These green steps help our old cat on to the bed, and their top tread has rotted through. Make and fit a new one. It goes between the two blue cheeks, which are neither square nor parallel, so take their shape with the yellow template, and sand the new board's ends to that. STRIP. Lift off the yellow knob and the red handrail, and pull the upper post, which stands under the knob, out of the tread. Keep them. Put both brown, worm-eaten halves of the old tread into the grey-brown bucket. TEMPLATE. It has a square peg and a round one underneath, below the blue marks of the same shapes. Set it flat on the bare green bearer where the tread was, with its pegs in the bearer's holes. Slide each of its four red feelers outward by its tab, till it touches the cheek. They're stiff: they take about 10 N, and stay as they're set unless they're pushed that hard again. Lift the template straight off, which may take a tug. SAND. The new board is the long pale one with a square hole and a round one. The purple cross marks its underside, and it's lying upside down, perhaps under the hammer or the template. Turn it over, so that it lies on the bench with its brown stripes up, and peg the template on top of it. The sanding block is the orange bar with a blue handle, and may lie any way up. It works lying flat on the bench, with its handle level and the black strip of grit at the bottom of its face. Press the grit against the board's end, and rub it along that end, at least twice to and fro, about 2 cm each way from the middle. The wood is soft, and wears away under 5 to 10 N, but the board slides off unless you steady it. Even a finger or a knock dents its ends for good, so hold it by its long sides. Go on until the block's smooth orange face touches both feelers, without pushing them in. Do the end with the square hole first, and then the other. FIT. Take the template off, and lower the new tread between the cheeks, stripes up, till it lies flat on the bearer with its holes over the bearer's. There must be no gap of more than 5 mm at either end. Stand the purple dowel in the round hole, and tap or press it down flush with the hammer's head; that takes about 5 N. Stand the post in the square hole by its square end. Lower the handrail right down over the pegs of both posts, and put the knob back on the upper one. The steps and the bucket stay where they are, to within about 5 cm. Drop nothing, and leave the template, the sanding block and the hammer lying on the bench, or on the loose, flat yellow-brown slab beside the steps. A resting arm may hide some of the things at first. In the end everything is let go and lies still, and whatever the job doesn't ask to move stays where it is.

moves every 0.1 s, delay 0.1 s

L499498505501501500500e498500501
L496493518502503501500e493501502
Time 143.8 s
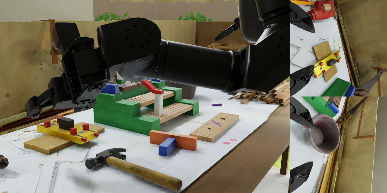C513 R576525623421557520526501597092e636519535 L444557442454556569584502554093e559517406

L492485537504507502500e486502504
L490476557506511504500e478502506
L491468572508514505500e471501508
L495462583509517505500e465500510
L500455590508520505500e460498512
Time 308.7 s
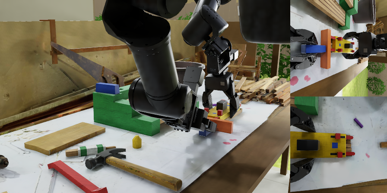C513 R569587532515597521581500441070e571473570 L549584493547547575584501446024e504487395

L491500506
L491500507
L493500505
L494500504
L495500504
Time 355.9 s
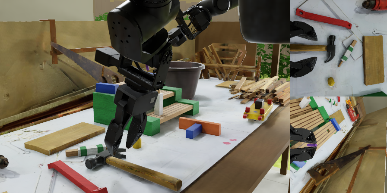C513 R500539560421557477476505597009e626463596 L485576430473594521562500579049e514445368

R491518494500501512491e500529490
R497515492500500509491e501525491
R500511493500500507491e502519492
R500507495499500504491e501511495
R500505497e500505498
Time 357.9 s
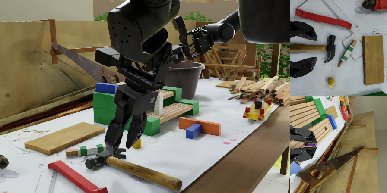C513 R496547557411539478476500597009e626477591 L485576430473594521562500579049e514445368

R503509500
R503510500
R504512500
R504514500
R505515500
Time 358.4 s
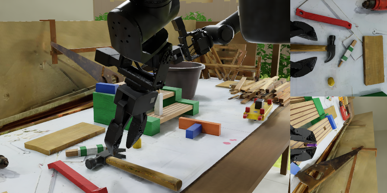C513 R495547557410538478476500597009e625478591 L485576430473594521562500579049e514445368

R506517501501500497491
R507518501501500497491
R508518501500501496491
R509518501500501496491
R509518501500501496491
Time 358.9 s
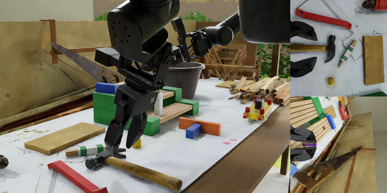C513 R494547557409536478476499597009e624479591 L485576430473594521562500579049e514445368

R509518501500500496491
R509518501501500495491
R509518502501501495491
R509518501501501495491
R509518501500500496491
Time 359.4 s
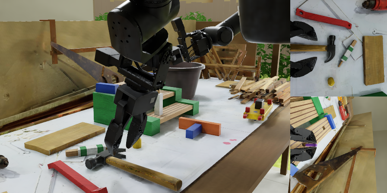C513 R494547557409536478476499597009e624479590 L485576430473594521562500579049e514445368

R510518501500500496491
R510518502501501495491
R509518501501501495491
R509518501500500496491
R510518501500500496491
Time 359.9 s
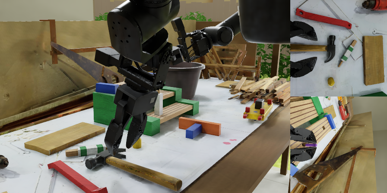C513 R494547557409536478476499597009e624479590 L485576430473594521562500579049e514445368

R510518502501500495491
R509518501501500495491
R509518501501501495491
R510513501500501496491
R510509501500500496491
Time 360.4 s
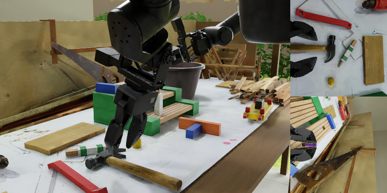C513 R494547557409536478476499597009e624479591 L485576430473594521562500579049e514445368

R509506501500500496491
R507502501501500496491
R506499501
R502491501
R500493502
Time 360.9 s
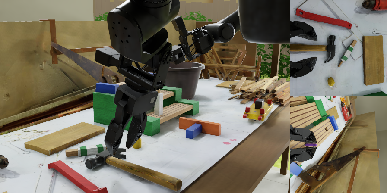C513 R497548557411541478476500597009e626477591 L485576430473594521562500579049e514445368

R500497502
R500499502
R500500502
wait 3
R500502501499501501491
R500505502
R502507501
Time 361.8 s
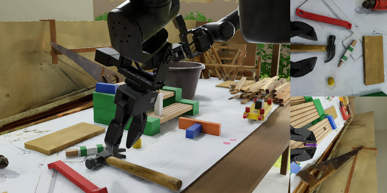C513 R496547558411540479477500597009e627477592 L485576430473594521562500579049e514445368

R501505498
R500505497
R501506497
R502508497
R502509497
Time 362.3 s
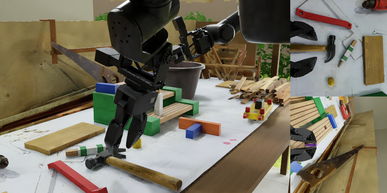C513 R496547558410538479477500597009e626478591 L485576430473594521562500579049e514445368

R502511497
R503512498
R505514498
R505515498
R506517498
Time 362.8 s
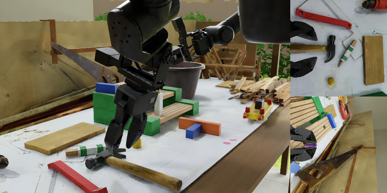C513 R495548558410537479477500597009e625479591 L485576430473594521562500579049e514445368

R507518498
R508520499500500497491
R508520499500500497491
R509519499500500496491
R509519498501500495491
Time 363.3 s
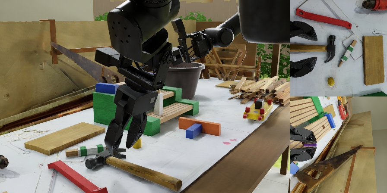C513 R494548558409535479477500597009e625480590 L485576430473594521562500579049e514445368

R510519499501500495491
R510518498500500496491
R510518499500500496491
R510519499500500496491
R510519499500499495491
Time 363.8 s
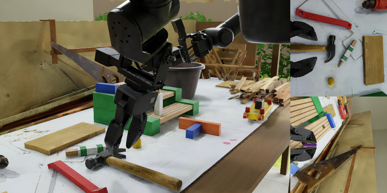C513 R494548558409535479477500597009e624480590 L485576430473594521562500579049e514445368

R510519499500499495491
R510518499501500496491
R510518499501500496491
R510519498500500495491
R510519499500500495491
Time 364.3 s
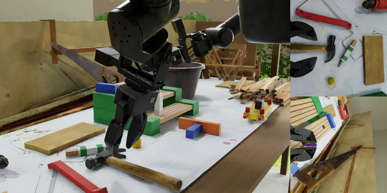C513 R494548558409535479477499597009e625480590 L485576430473594521562500579049e514445368

R510518499500500496491
R500500500500500500491
hold
R501503500
R501503500
R503502500
R505501499500500498491
R506501499500500497491
R504501499
R504500499500500498491
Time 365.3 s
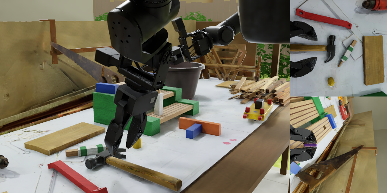C513 R495548558410537479477500597009e626479591 L485576430473594521562500579049e514445368

R505500499
R505499499500499498491
R503500499
hold
hold
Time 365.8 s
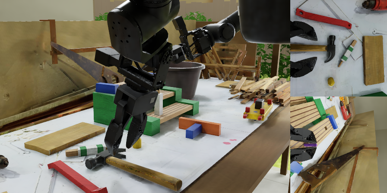C513 R497548558411540478477501597009e627477591 L485576430473594521562500579049e514445368

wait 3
R500501499501500500491
R499503498
R499504498
R500506499
R501506499
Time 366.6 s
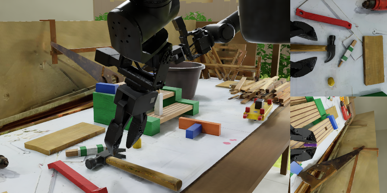C513 R496548557411540478476500597009e626477591 L485576430473594521562500579049e514445368

R501507499
R502509500
R503511500
R503512500
R504513500
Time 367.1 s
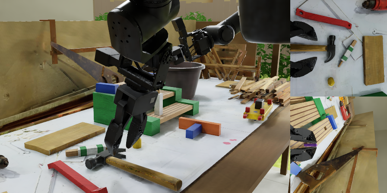C513 R495548557410538478476500597009e625478591 L485576430473594521562500579049e514445368

R505514501
R505515502
R505516502
R504513501
R505513501
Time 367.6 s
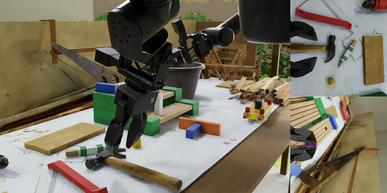C513 R495550557410538478476500597009e625479590 L485576430473594521562500579049e514445368

R506513501
R506513501
R506513501
R506513501
R506513501
R506513501
R506513501
R506513501
R506513501
R506513501
R506513501
R506513501
R506509501
R506504502
R506501501
R504497501
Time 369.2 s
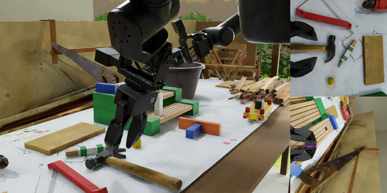C513 R496550557410539478476500597009e625479591 L485576430473594521562500579049e514445368

R502494502
R500491503
R499492503
R499496503
hold
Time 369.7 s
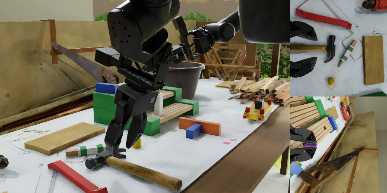C513 R497547557411540478476500597009e627478591 L485576430473594521562500579049e514445368

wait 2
R499496502500507504491
R499492502499514508491
R503494496498515508491
R502495494498514508491
R501493495499514509491
